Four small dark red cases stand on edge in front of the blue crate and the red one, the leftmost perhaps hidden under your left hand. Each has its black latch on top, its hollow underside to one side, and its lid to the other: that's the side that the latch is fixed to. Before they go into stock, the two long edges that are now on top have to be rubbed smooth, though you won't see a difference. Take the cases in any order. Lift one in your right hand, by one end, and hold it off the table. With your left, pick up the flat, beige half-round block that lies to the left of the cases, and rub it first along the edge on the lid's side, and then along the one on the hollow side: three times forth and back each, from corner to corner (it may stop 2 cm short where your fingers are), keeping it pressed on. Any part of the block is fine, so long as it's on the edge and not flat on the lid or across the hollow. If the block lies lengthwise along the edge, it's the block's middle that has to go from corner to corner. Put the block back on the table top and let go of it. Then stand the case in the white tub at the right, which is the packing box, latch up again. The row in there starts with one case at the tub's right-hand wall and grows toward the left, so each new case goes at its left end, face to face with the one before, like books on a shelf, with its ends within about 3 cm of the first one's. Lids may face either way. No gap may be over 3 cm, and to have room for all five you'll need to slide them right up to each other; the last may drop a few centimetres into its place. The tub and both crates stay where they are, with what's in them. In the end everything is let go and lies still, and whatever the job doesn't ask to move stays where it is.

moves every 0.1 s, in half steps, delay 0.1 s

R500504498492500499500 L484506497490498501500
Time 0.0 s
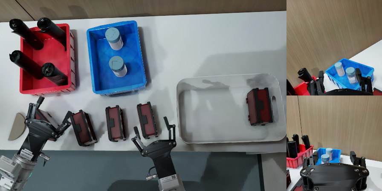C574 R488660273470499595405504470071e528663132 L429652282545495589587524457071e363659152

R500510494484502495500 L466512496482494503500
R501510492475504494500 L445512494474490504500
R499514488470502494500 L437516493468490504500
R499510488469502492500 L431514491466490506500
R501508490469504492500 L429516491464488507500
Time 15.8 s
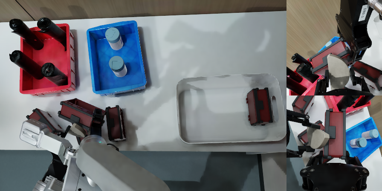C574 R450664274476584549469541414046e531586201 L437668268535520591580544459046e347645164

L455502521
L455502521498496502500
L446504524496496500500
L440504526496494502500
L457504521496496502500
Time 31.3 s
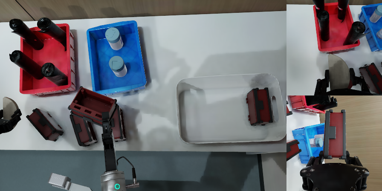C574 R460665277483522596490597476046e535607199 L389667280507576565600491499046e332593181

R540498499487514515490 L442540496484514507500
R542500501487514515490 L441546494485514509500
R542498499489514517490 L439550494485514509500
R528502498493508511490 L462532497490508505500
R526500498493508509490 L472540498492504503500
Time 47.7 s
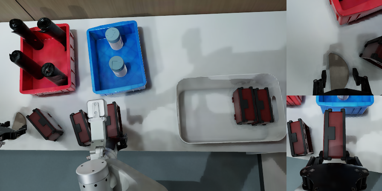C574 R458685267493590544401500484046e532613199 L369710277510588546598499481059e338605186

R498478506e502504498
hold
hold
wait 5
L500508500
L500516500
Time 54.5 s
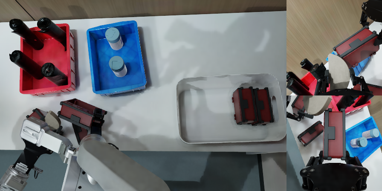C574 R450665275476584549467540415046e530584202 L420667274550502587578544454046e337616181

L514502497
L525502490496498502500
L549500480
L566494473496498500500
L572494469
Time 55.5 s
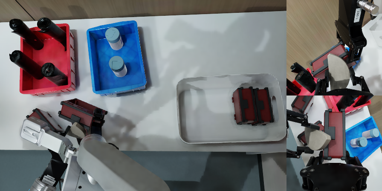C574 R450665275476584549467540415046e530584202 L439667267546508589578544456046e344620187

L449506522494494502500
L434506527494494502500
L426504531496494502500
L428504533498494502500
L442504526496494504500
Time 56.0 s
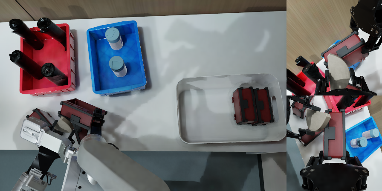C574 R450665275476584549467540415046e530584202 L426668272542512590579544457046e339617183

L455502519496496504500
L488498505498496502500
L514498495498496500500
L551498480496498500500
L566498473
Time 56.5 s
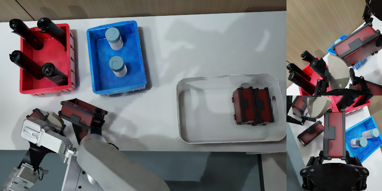C574 R450665275476584549467540415046e530584202 L423668274538515591580545459046e338616182

L578496466496500500500e529530516
L574498467e533532516
L560498472496498498500
L545500481
L510500495496498500500
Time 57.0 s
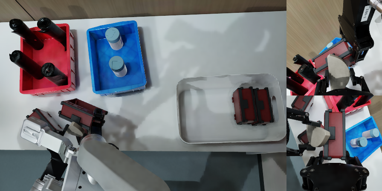C574 R450665275476584549467540415046e530584202 L438667268536518592580545460046e344621187

L484502507494498502500
L453504521494496502500
L434504529496494502500
L424504534496494502500
L426504533496494502500
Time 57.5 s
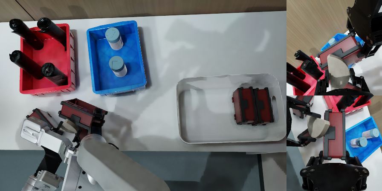C574 R450665275476584549467540415046e530584202 L431668271534522591580544459046e342619185

L440502526496494502500e476492478
L455502519496494502500e483498483
L488502505496496502500
L516502493
L549498478498498500500
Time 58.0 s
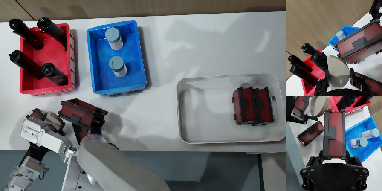C574 R450665275476584549467540415046e530584202 L422669275530526592581544462046e338617182

L568496471496498500500
L578496466496500500500
L574496469496498500500
L560498474
L549498480496500498500
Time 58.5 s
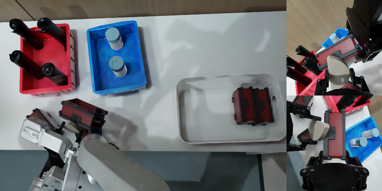C574 R450665275476584549467540415046e530584202 L436668269526528592581545463046e346622187

L510502497496498500500
L484502507496498500500
L451504520494496502500e473494482
L434504529496494502500e464490475
L451504520
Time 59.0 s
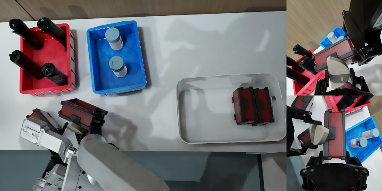C574 R450665275476584549467540415046e530584202 L435668270525532591582544463046e346622187

L459506517498496502500
L461504517
L453502521496496500500
L469502514
L475500512
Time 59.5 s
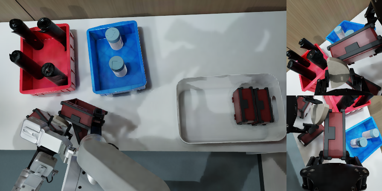C574 R450665275476584549467540415046e530584202 L425669274522534591582543464046e341620184

L477502510498498502500
L475502510
L486500507
L488500499
L489498493
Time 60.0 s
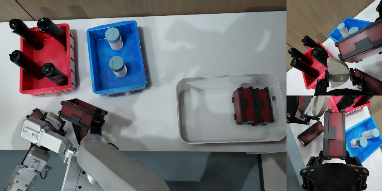C574 R450665275476584549467540415046e530584202 L420669276521535591582544464046e339618183

L487498489
L489498487
L489500489
L493502492
L496504496
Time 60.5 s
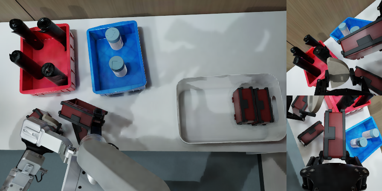C574 R450665275476584549467540415046e530584202 L418668274521535591582544464046e337617181

L498504496
L498504498
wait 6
R500500500506498498490 L496502502499498490500
R500502500510496497490 L494504502501498482500
R500504500516496495490 L484506505498500474500
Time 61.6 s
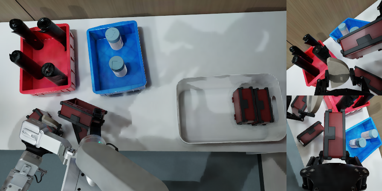C574 R450664275476583551468543415046e530585202 L418669274522534591585540464046e336617180

R500504502520496493490 L482506505496502466500
R498506498520494493490 L474504506492500467500
R500506498520494493490 L474504502490500467500
R498506498522494492490 L476496502488498467500
R496506498524492492490 L476496500484498469500
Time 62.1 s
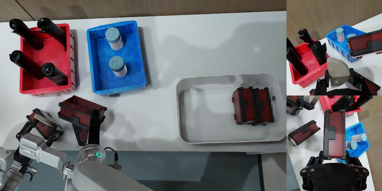C574 R450665276479574564475559423046e531587201 L414670274534532589592510461046e332617174

R496508498524492492490 L482490501482498471500
R498508498525492492490 L482486501480496471500
R498508498525492490490 L488480503478494474500
R496508496525492490490 L492478503476494476500
R496508496525494490490 L500470506476492480500
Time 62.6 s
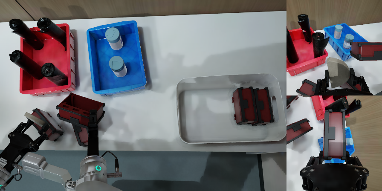C574 R449665276479558579485578439046e530591202 L410668274540539583592478466046e328614170

R498510496525494490490e496534502 L501466508475488482500
R496510496525492490490 L507462512473486486500
R498510496524492492490 L509464515473484488500
R496508496524492492490 L517458515473484492500e518504529
R496508496525494490490 L519460511473484494500e523506534
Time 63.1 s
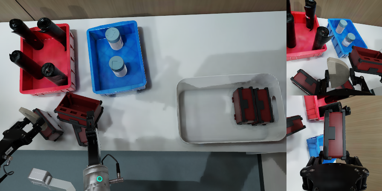C574 R448665276478539589495591459046e529597203 L410663275535556575591460487046e329611173

R496508498525494490490 L521460511474482496500
R498510498522494492490 L519466511476484500500
R500506500514496495490 L519472511486492499500
R500506500512496495490 L515482513486494501500
R498500500514496495490 L511490511484492503500
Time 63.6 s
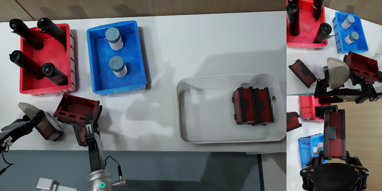C574 R447666276475524594503597476046e526603203 L413657277526571566591458508046e335612182

R498506498512496495490 L517484515486492503500
R498504500510498497490 L513490511488494503500e532512530
R500504502510498497490 L512486505486494503500e532512528
R498502500514496495490 L512488497482494503500
R500502500510498495490 L514486499490498503500
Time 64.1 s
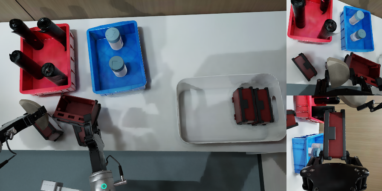C574 R447666276473515595507599487046e525605203 L415655278519581556591464521046e342612189

R500504498 L508488503
L504496502
hold
L504498500
L504498500
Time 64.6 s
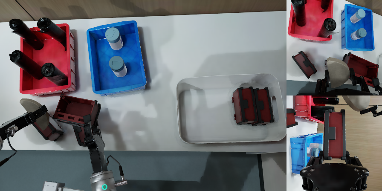C574 R447667276473513595508599489046e524607203 L416654279517582554591466523046e344612191

hold
hold
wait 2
L505504508
L509510515500500496500
L509510513
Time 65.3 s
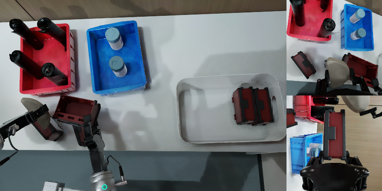C574 R447667276473512595508599489046e524607203 L417654280518582554591465522046e345612192

L505512508
L504508504
L502508502
L514504499502500502500e512518503
L526502494504498504500e519520507
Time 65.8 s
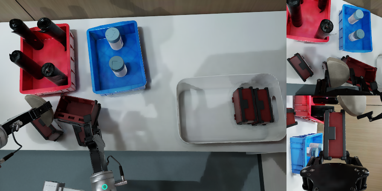C574 R447667276473513596509599489046e524607203 L418655281519582555591464522046e347613193

L551500488
L569496483504500502500
L577496482506500502500
L577496480504500502500
L559496486504500502500
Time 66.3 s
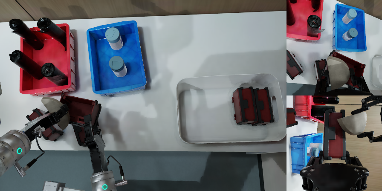C574 R447667276473513595509599489046e524607203 L431655279516580558591465523046e354616197

L545496491504500502500
L508502497504498504500
L482504503506498504500
L449508512506496504500e461484485
L433512515504496504500e450480480
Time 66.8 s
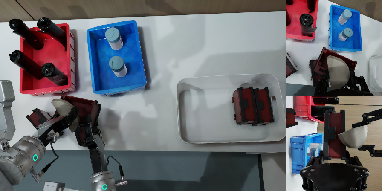C574 R447667276473513595509599489046e524607203 L435654278514577562591466522046e357616198

L419510520504496506500
L423508518506498504500
L439508512506496504500
L454510507504496504500
L494504500
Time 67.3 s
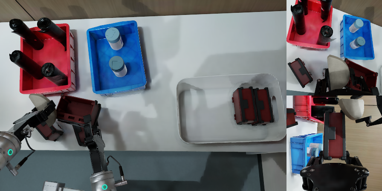C574 R447667276473513595509599489046e524607203 L419656282510574566592467524046e349614194

L518502495504498502500
L549498488
L569498481504500502500
L577496480
L579496480504502502500e551482534
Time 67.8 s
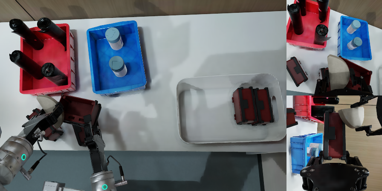C574 R447667276473513595509599489046e524607203 L427655280507573568591468525046e353615196

L561496488504500504500e540474529
L544494493504500504500
L508498499504498504500
L480504505506498504500
L449508512506498504500e463476489
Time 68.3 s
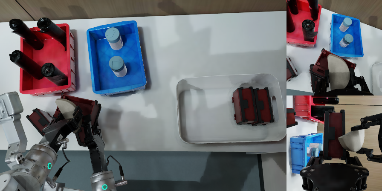C574 R447667276473513595509599489046e524607203 L437654278505570571592469524046e360612201

L433512515504498504500e453472481
L417508520504496506500
L423508518506496504500
L439508512506496504500
L456510507504498504500
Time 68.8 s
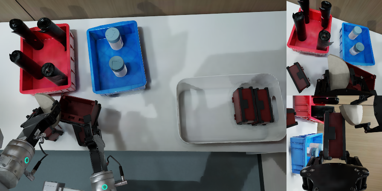C574 R447667276473513595509599489046e524607203 L420656282501566575592471525046e351608197

L494504500504498504500
L518502495e515488513
L551500486504500502500e534486526
L565494485
L577494482504502502500
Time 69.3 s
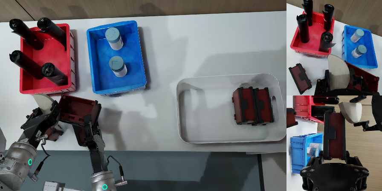C574 R447667276473513595509599489046e524607203 L424656281498564577592472526046e352607198

L575494483504500502500
L561496486504500502500
L545498491504500504500e542476521
L508502499504498504500e515468511
L482500505506500504500
